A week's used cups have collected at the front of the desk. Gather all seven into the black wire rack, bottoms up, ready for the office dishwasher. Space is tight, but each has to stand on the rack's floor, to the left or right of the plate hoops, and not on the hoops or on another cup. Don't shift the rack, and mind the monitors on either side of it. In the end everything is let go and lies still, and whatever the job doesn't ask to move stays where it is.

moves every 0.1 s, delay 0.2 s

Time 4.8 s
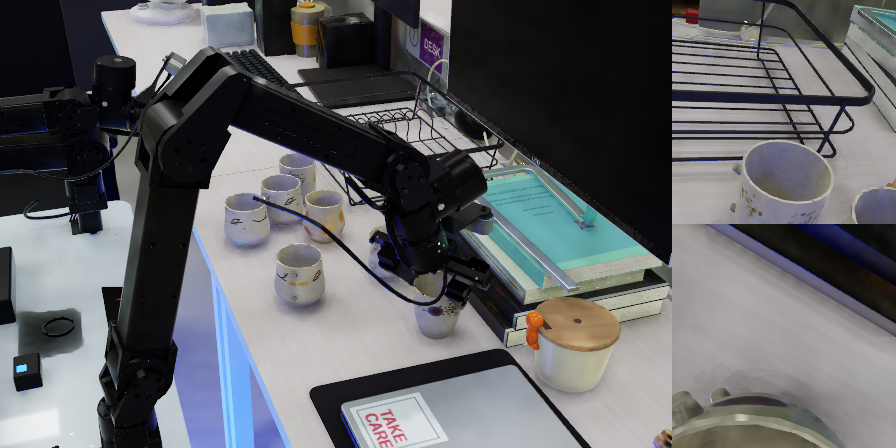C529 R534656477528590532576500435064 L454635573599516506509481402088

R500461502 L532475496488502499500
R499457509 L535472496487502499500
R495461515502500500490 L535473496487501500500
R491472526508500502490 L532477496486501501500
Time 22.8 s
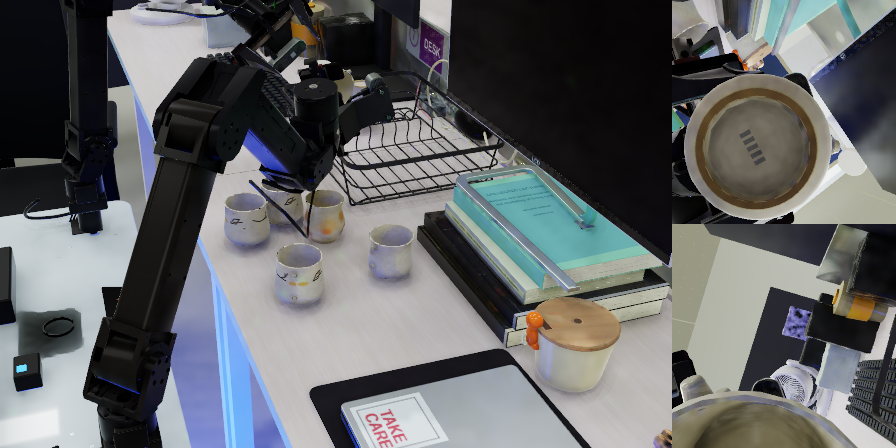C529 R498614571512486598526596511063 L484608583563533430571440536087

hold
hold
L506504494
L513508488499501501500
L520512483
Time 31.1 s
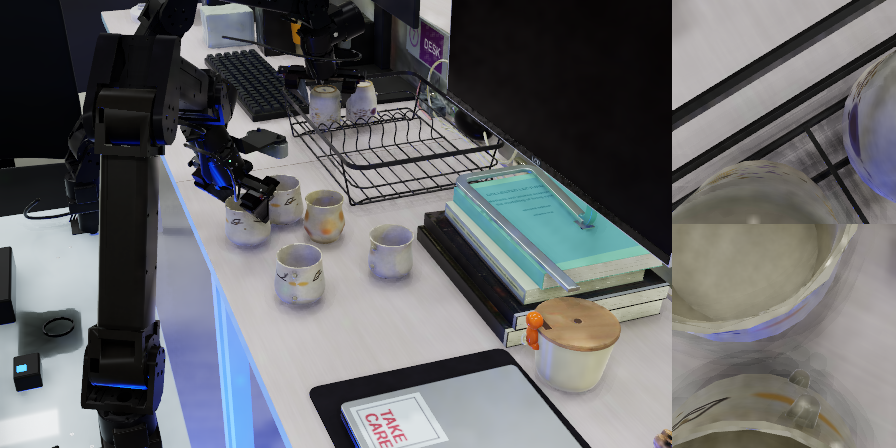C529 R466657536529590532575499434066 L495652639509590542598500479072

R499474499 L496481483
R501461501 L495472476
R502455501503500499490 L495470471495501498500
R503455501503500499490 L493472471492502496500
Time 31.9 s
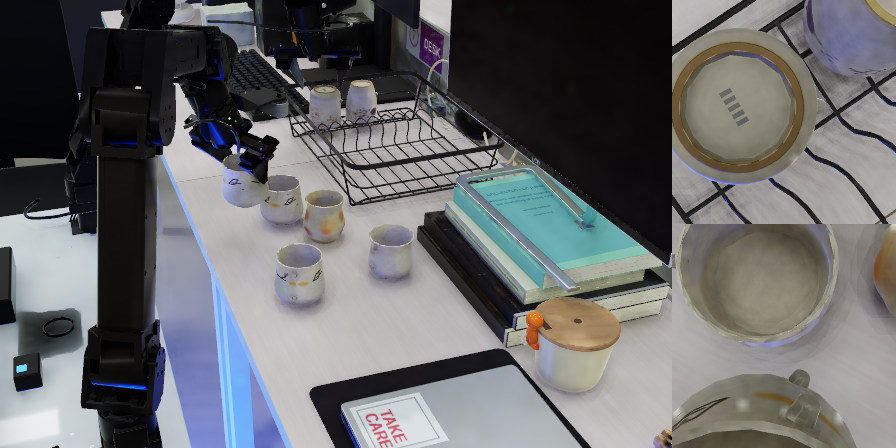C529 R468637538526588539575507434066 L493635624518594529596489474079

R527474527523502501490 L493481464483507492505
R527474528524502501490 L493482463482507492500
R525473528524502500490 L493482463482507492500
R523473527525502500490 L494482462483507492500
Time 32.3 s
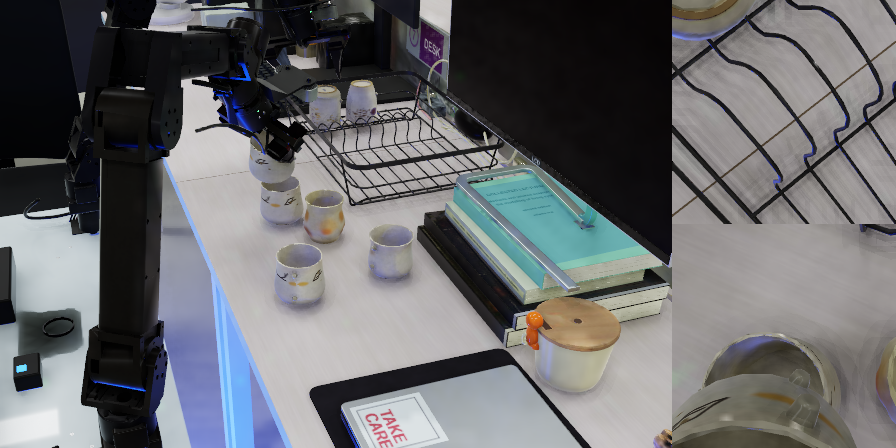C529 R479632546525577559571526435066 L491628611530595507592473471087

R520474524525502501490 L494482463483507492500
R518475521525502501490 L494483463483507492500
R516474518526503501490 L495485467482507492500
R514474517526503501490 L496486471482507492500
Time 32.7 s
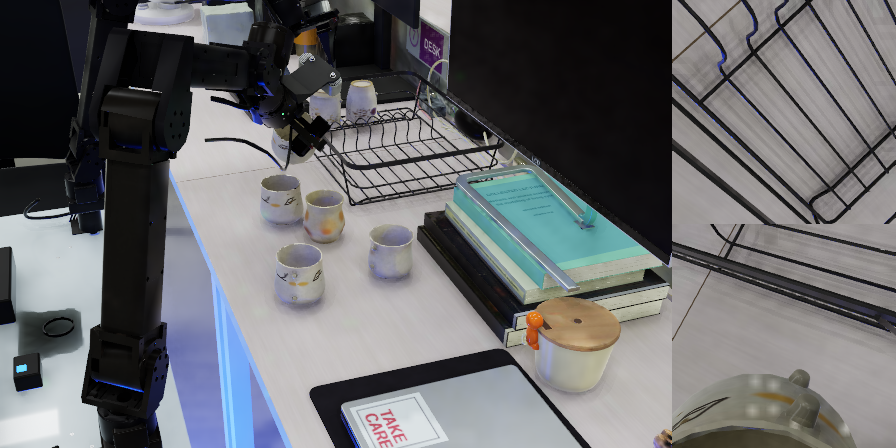C529 R486628554526561575569543442066 L489621599540591486586458472087

R512474515526503501490 L496488476482507492500
R510474514527502501490 L497489477483508492500
R509477512527502501490 L497491480483508491500
R508479511526502502490 L498491482482508491500
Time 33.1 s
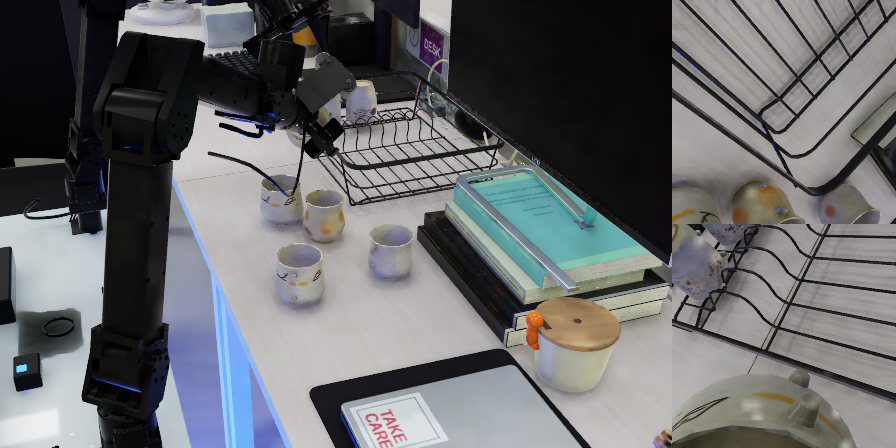C529 R491624558528539588566559453066 L487616590547581465579444476087

R507480508526502502490 L499491485482507490500
R506479507526503501490 L499492486482507490500
R505479506526503501490 L499494488483508490500
R505479505526503501490 L500493489483508490500
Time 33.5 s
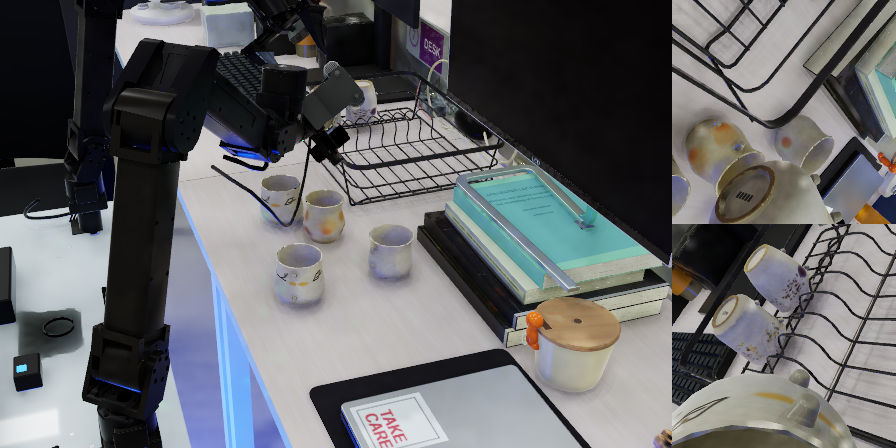C529 R493623561530519594562570466066 L487614586551569448572433482087

R505480504526503501490 L499494489482508491500
R505480503527503501490 L499493489481507491500
R504480502524503501490 L499493490483506492500
R504480501520502501490 L499493490485505493500
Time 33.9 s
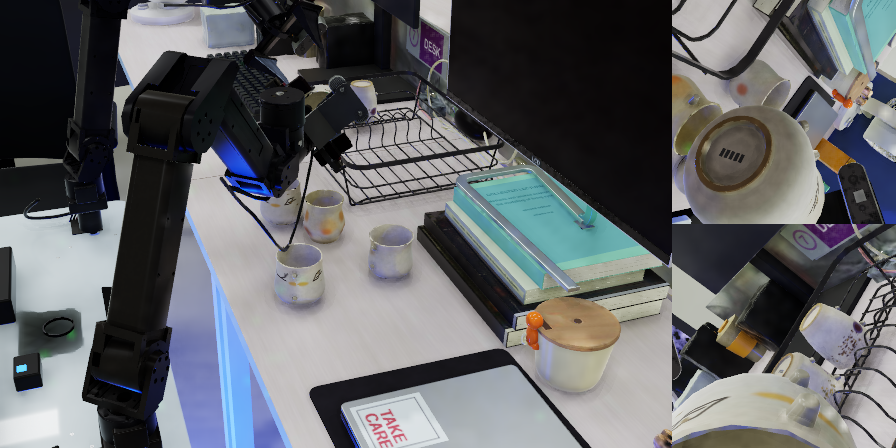C529 R496621563533492594559579486066 L486612583553549431561422491087

R502480500514501500490 L499494493490503495500
R501481499509501499490 L499495495494502497500
R501485498506501499490 L500497497496501499500
R501487498505501500490 L500497498497500500500
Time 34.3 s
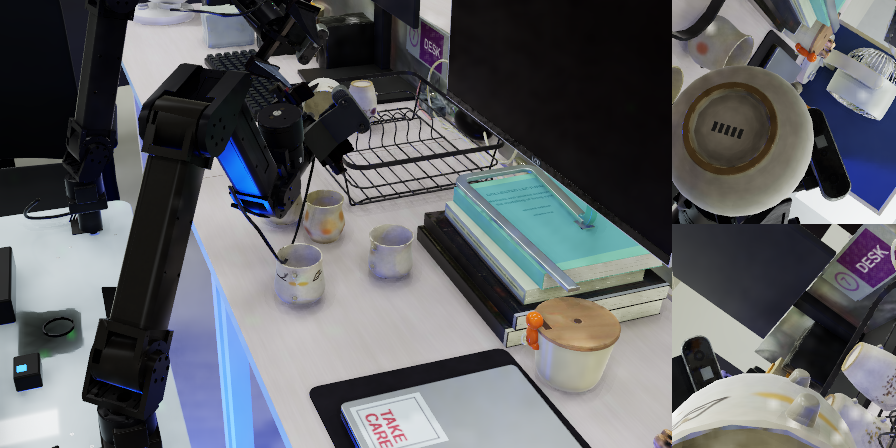C529 R496619564534480592558581496066 L486611581552538424556417497087

R500488499505501500490 L501497498497500500500
R500489499504501499490 L501497498497500499500
R500490499503500499490 L500497499
R500494499
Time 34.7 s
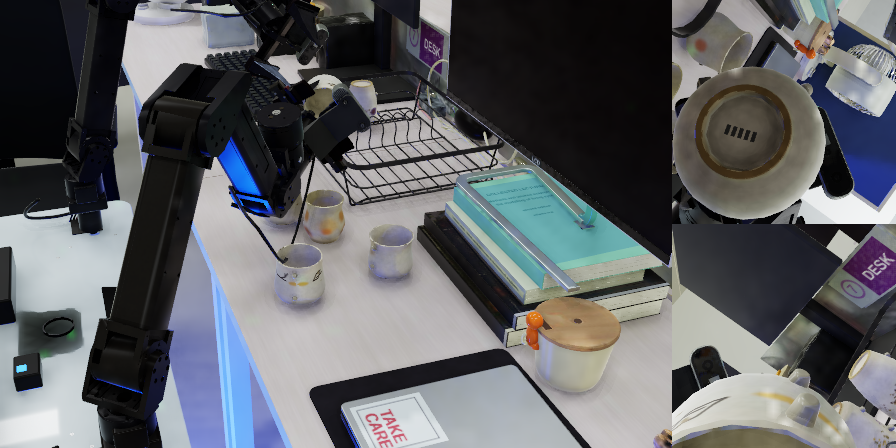C529 R497618564535477591558582498066 L486611581552537423556417498087

R500496500
R500496500
R500497499
hold
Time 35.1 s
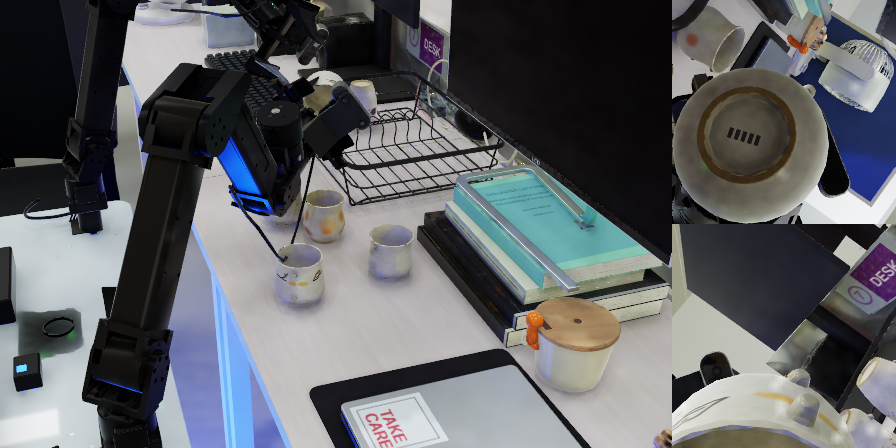C529 R497617564535476591558581499066 L486610581552536423556417499087

hold
L506506492
R500500500 L512511483
L518513476
L520512475
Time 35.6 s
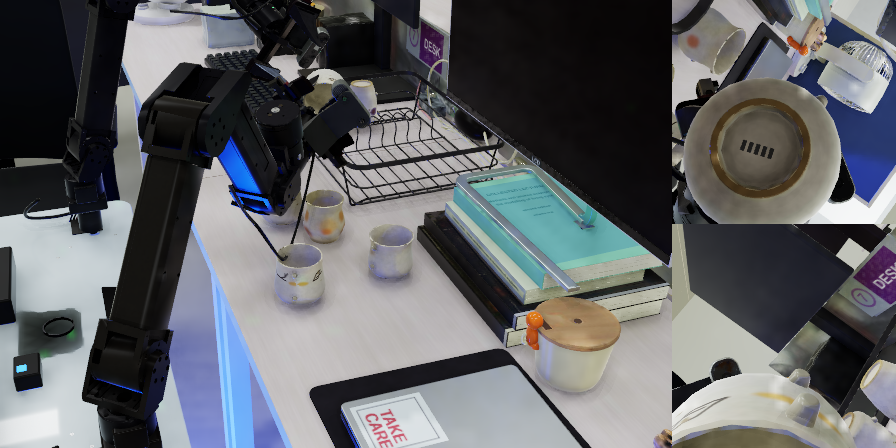C529 R497616564535476591558581499066 L487613578552536422557418500087

L521511477
L521510479
L516507486
L511503493
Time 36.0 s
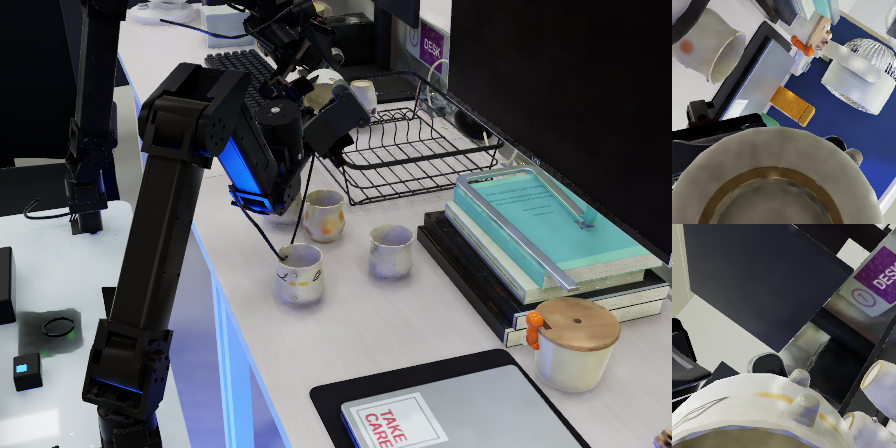C529 R497616564535476591558581499066 L494618568551535421557418500087

L506500499501498499460
L504499501501498499460
L502500501502499500472
L501500500502499500475
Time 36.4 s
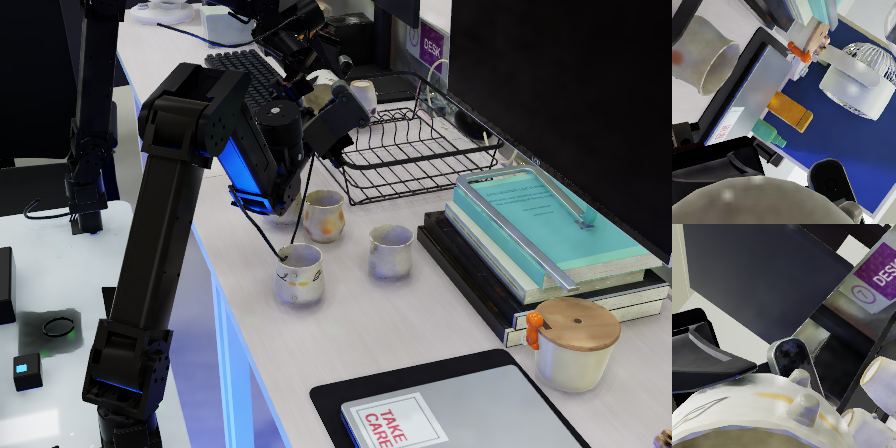C529 R496617564534477591558581499066 L496619566552534422556417501072

L501500500502499500475
L501500501502499500475
R501499500500501500524
R501499500500501500524
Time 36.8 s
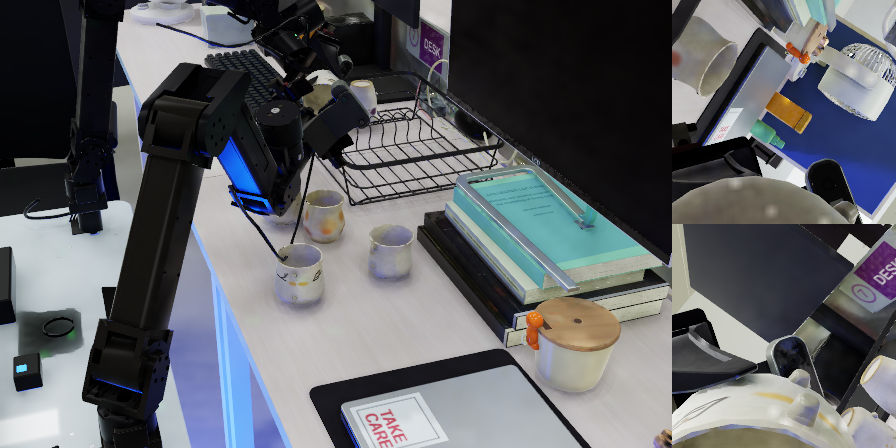C529 R496617564534476591558581499066 L496619566552535422556417501072

R500500500500500500517
R499505501 L500497499
R499505501 L500497498
R499505501 L500497498
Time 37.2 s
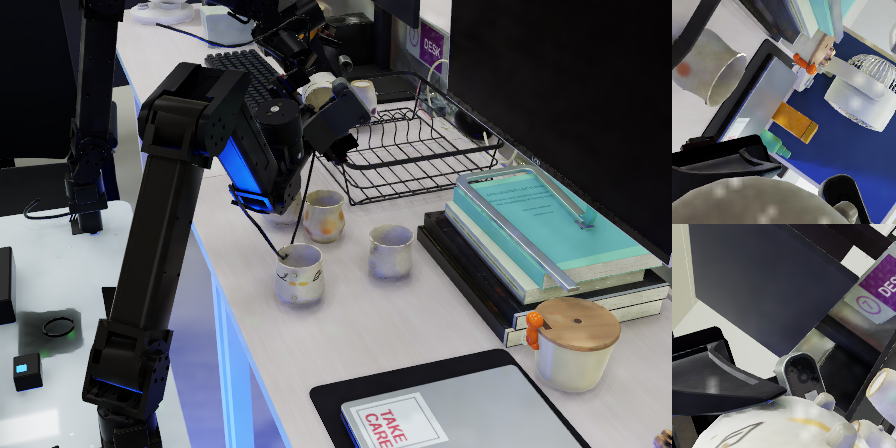C529 R497615564535474590559581500087 L497620566553537424557418499072

R499505501 L500497499
R499504494496500500500 L500497506
R499504487495501501500 L500498513
R490507481489502501500 L505502524505501499490
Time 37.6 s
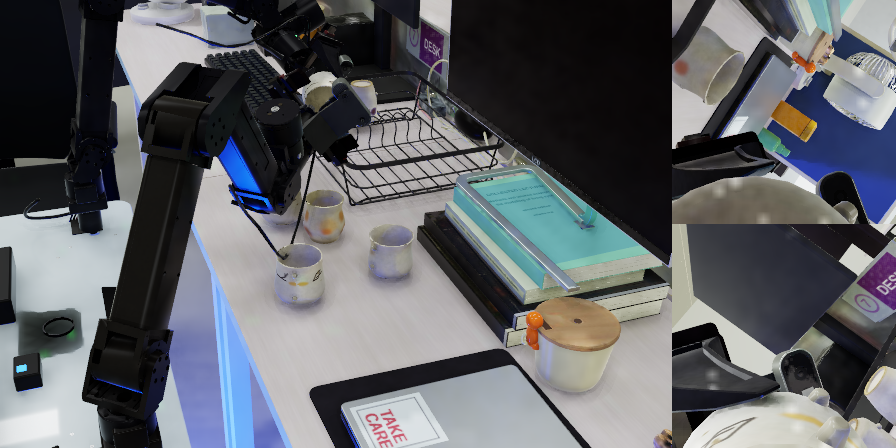C529 R496616563535477591558582498087 L497619566552536423556417499072

R483512478485504501500 L510506531511502499490
R476518483481505501500 L518510530517502498490
R472523489480505501500 L523513526521502499490
R473524493479506501500 L527514525523503499490
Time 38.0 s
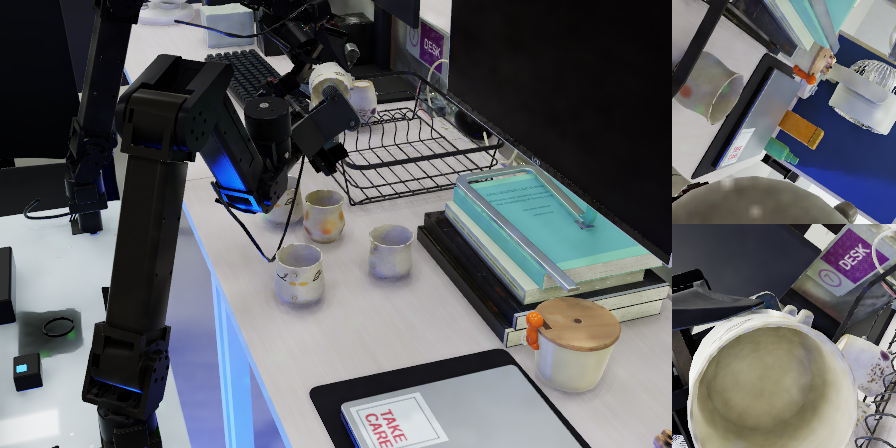C529 R491619555538492592556581484087 L501619577553542426553416490072

R476524494479506501500 L528514524523503499490
R480521493480506501500 L527515525522503499490
R483520493480506501500 L527514525523502499490
R486515494480506501500 L525513524523502498490
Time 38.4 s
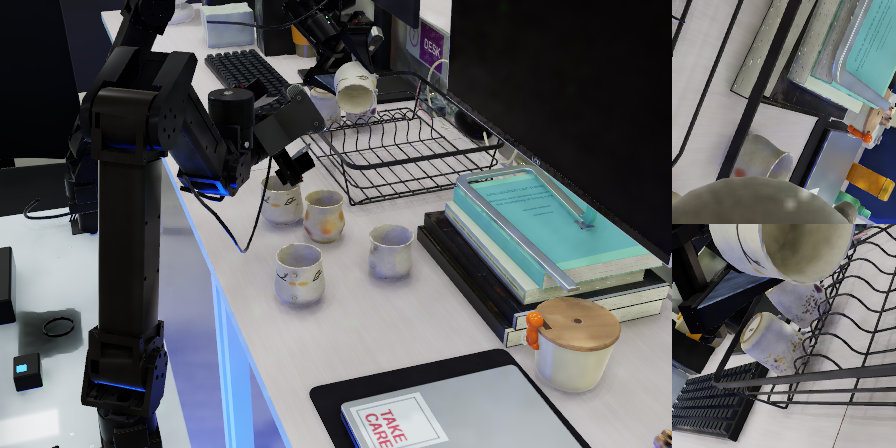C529 R480626553543515589554575462087 L513622586552559438549420466072

R487513495480506501500 L524513523523502498490
R490512495479506501500 L521512521523502499490
R491512494479507502500 L518512520523502499490
R493511494479507502500 L514510517523502499490
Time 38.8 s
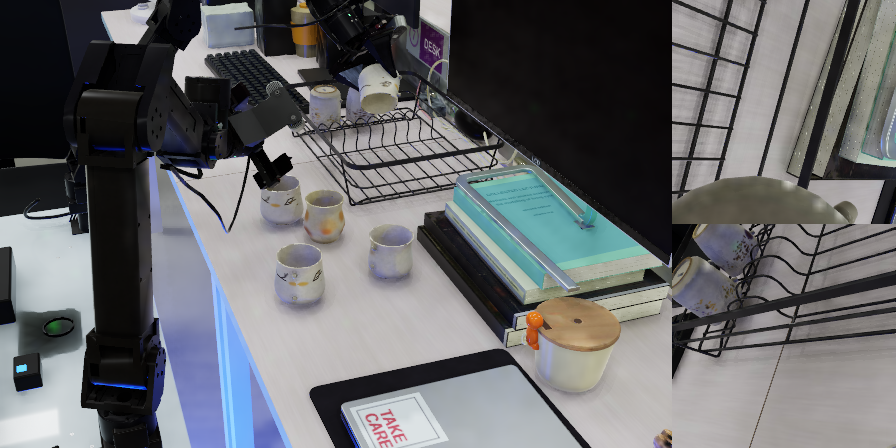C529 R474631552547537580551563442087 L523625593554571455545430444072

R494512493479506501500 L512508516524502499490
R495514493479506501500 L510507515524502498490
R496513493479506501500 L510507514524502498490
R496511493479507501500 L509505514525502497490
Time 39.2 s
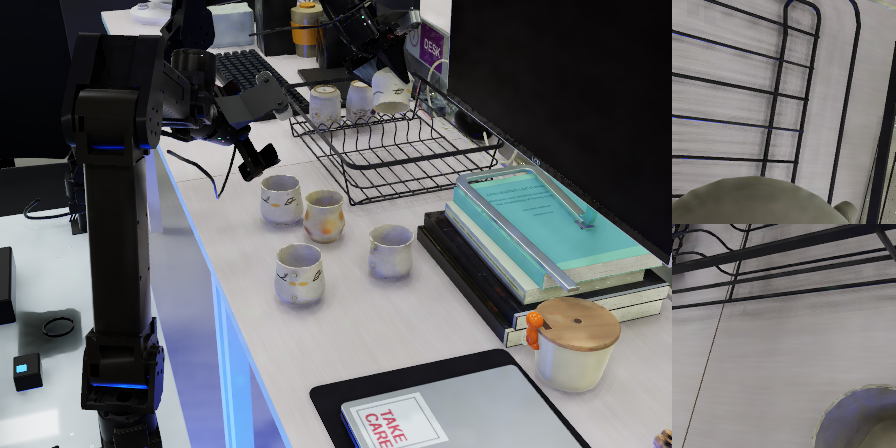C529 R471632551550553569547550427087 L527627597554579470541444428072

R497511492478507501500 L509499514526502496490
R497511492478506501500 L508497513526502495490
R498510491478506501500 L508496513525501495490
R498509490478506500500 L508496514525501495490
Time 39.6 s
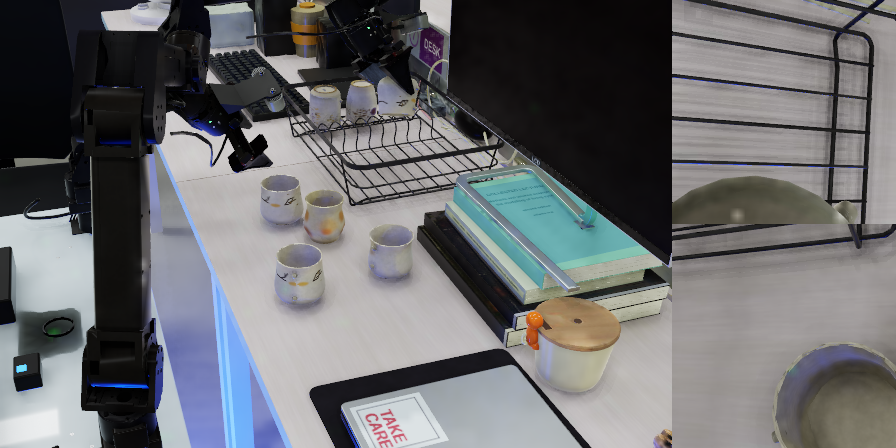C529 R469634550552570548540529413087 L530631600555583492536468412072

R498508490478506500500 L508495514526501495490
R497508490481505499500 L508495514523500495490
R498508489483505499500 L508494514520500496490
R500505491489504498500 L506494512513499497490
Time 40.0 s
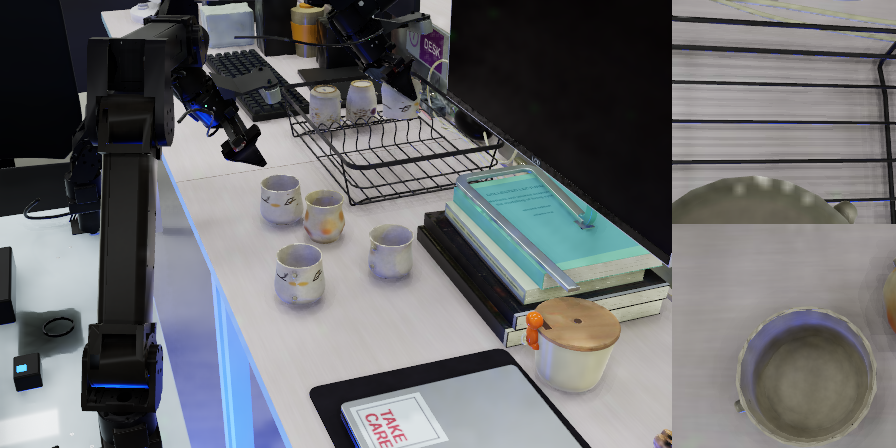C529 R467636550552581528535509407087 L532632601559580511531490405072

R502503492494502498500 L502494510508498498490
R503501495497501498500 L501494508505498498490
R503500497 L501494507504498498490
R503500497 L501494507504498498490
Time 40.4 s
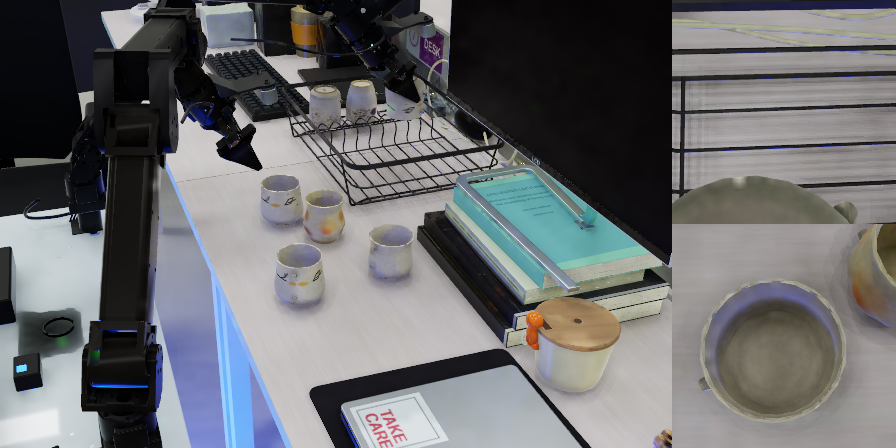C529 R466637548552583520533502406087 L533632603560578516529497404072

R503501497 L500494507504497499490
R502501498 L500495506503498499490
L500497503
L501497501
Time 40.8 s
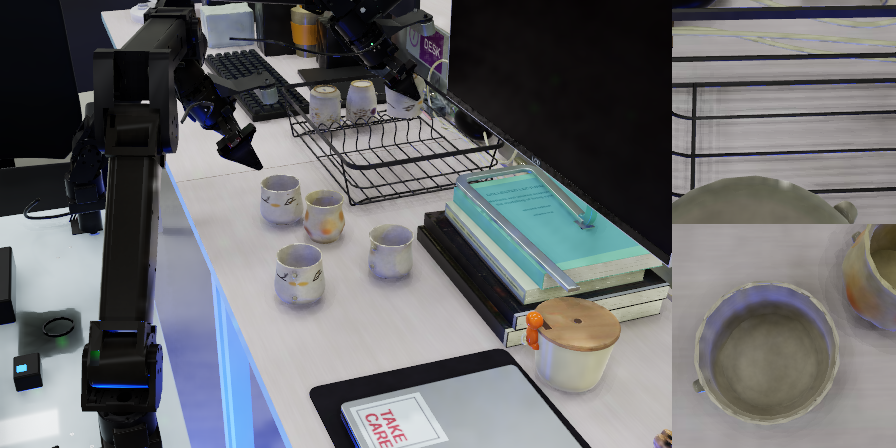C529 R467637548554582519533500406087 L533631604560577519531499405072

L500498501
hold
hold
hold
